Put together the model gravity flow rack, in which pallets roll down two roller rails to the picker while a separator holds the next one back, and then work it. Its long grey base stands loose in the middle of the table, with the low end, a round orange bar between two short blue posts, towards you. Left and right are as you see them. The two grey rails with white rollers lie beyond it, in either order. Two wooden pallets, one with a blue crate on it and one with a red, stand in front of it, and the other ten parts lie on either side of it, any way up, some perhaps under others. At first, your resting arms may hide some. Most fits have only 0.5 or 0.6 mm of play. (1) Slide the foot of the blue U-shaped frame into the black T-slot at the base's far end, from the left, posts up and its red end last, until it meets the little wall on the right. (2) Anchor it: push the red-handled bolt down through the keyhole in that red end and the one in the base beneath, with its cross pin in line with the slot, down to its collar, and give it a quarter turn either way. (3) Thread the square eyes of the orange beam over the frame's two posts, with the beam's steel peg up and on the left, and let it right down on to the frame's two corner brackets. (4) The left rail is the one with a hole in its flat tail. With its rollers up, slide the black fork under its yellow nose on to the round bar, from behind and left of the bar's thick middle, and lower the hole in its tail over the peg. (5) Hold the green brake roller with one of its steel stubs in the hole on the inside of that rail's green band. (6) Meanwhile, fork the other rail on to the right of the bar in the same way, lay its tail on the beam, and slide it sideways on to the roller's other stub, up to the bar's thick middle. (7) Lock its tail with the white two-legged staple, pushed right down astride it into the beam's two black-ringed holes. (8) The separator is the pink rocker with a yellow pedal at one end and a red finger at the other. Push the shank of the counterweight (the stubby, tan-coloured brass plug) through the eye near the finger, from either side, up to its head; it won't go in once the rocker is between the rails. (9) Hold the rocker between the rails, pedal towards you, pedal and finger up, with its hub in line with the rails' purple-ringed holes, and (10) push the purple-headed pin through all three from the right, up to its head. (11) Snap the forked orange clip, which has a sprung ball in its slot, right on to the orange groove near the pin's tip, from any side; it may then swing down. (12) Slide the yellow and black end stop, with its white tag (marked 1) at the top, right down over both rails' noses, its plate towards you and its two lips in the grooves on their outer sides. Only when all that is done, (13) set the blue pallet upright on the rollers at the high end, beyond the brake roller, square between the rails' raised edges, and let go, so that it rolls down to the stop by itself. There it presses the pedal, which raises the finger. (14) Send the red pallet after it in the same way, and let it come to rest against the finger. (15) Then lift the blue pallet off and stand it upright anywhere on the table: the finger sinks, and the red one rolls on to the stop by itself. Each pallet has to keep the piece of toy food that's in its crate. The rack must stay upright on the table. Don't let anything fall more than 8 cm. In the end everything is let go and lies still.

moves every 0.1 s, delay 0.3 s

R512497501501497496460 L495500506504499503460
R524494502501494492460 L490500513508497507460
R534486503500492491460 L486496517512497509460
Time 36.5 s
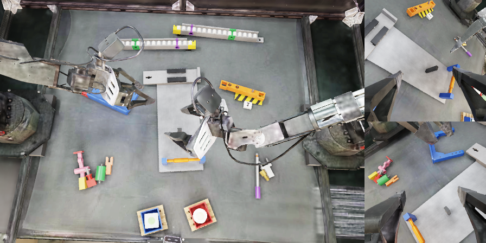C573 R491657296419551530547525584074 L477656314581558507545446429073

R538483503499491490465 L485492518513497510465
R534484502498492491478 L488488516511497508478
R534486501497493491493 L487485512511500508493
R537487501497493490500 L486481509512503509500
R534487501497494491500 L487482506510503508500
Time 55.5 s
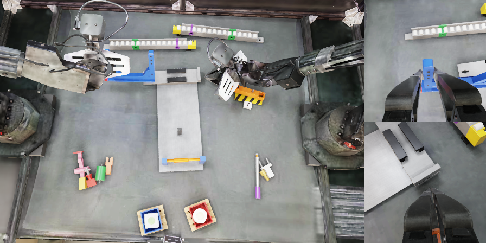C573 R516690344434568533544499590000 L447661342498573568600502500014

R500497501 L503511501511500503490
R499497500 L502511501508500503490
L501511502508499503490
L501511502507499502490
L502510502506500502490
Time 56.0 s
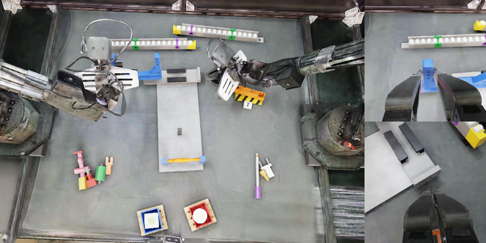C573 R515689344434567533543499590000 L451664341497557582600499505014

L501507502504501503490
L500505502503501503490
L500503502502501503490
L500503501502501502490
L500503502502501502490
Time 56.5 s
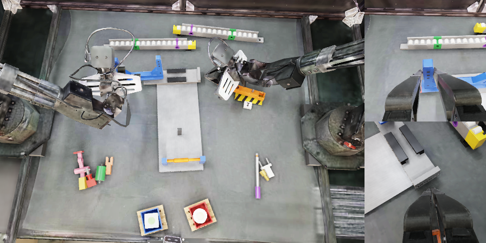C573 R515689344433567533544499590000 L452667341496551586600498506014

L499504502502500503490
L499503502
hold
hold
hold
hold
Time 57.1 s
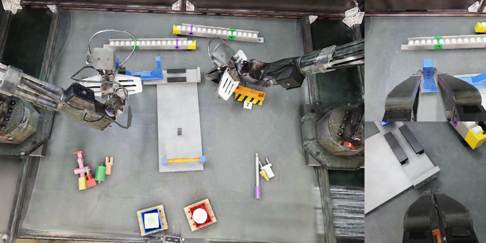C573 R515689344433567533544499590000 L451668341495550587600500506014

R499500500 L500503501
R497499501 L501506501
R497500501 L501507500
R496500501 L503505501
R495500501 L506504501
R496501500 L506502501
R497503499 L503501501
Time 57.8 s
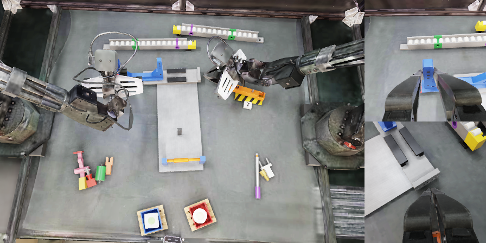C573 R514688344433567533544500590000 L452669341495549587600501505014

R499504498 L501500502
R499504498
R499504498 L499501502
R499504498
R500504497
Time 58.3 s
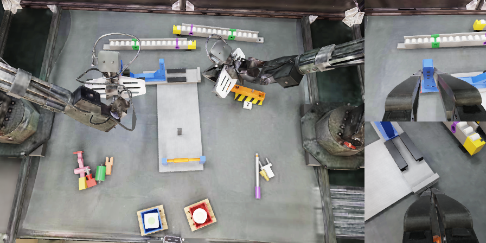C573 R513687345433566534544500590000 L454670341495549587600501505014

R500502498
hold
hold
hold
L502501500
L505501501
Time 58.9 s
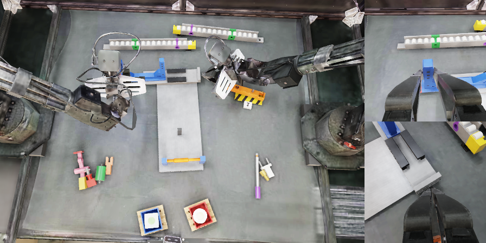C573 R513688344433567533544499590000 L454670341495549587600501506014

L506501501
L507501501
L508501500
L508500500
L505500501
L503500500
L501500500
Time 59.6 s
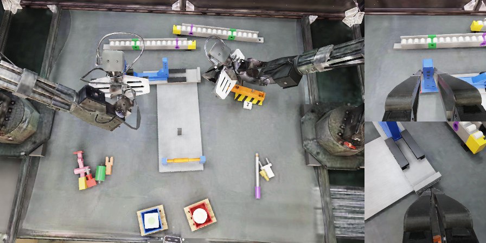C573 R513688344433567533544499590000 L456670342495549587600500506014

hold
hold
hold
hold
hold
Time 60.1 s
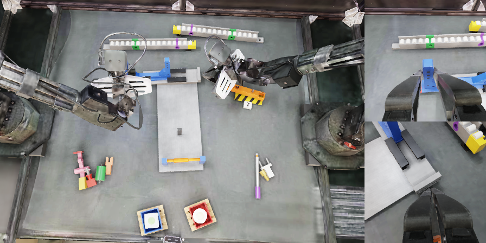C573 R513688344433567533544499590000 L457670342495549587600500506014

L507500500
L514500501
L519500501
L520500502
L521500502
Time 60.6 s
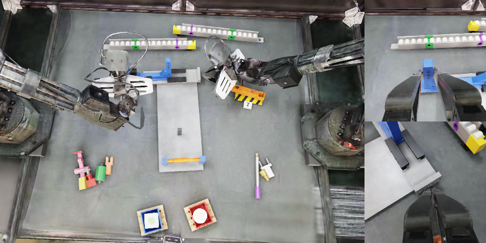C573 R513688344433567533544499590000 L458670342495549587600500506014

L521500502
L521500502
L521500502
L520499501
L517500501
